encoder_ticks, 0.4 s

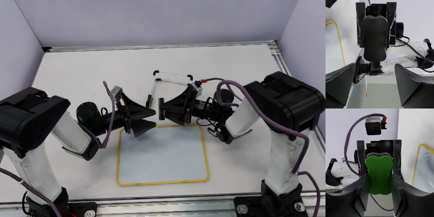R joints 24 113 31 81 -45 90, 288 -10 129, 34 94 -1, -2 -1 -100, 32. L joints -24 108 21 85 45 -89, 257 34 130, 36 -93 -1, 1 -1 100, 66. Camera -125 -4 719, 58 0 -82, -3 -100 -2
2326,3332,2400,2966,1537,3071,32,1771,3275,2290,3015,2557,1032,66

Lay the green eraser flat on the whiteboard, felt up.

2326,3332,2400,2965,1537,3071,0,1734,3291,2321,3001,2505,1029,66
